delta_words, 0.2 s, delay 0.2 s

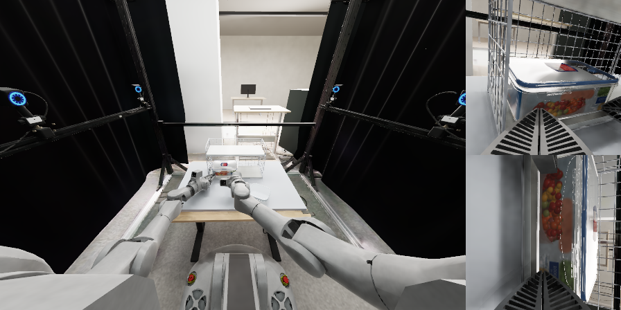R 11 588 743, -6 45 89, -1 -89 45, 0. L -131 583 741, 45 23 86, 89 -12 -43, 0. Base. Camera 621, 0 49 87, 100 0 0

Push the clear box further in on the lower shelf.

R right 2 up 27 near 28 tipaway 1 cw 2 tipleft 6 L right 12 up 4 near 11 cw 2
